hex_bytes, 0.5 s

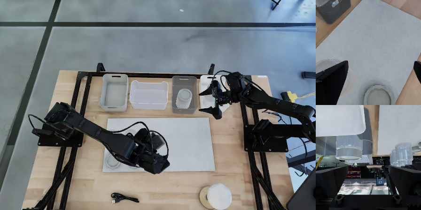R 205 875 433, -85 52 7, -9 -1 -100, 79. L 11 853 211, 55 76 36, 56 -1 -83, 79. Camera 1019, 0 90 43, 100 0 0

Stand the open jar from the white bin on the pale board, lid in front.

A6C438454A6997A9C2000C6F6B1AE46D3D978FD000
